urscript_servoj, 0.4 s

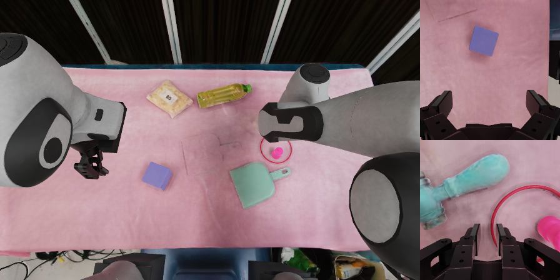R joints -5 23 7 -131 -7 154 52, 531 -231 42, 1 0 -100, -100 0 -1, 20. L joints -1 -40 -1 -154 -1 112 44, 324 240 302, -4 -1 -100, -100 0 4, 85. Camera 159 -7 846, 36 2 -93, 6 -100 0
servoj([-0.0931, 0.3994, 0.1148, -2.2870, -0.1180, 2.6848, 0.9044]) # right
rq_move(196) # right
servoj([-0.0138, -0.6942, -0.0124, -2.6813, -0.0180, 1.9498, 0.7714]) # left
rq_move(0) # left

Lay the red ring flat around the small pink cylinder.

servoj([-0.1197, 0.1279, 0.1547, -2.2991, -0.0293, 2.4261, 0.8403]) # right
rq_move(75) # right
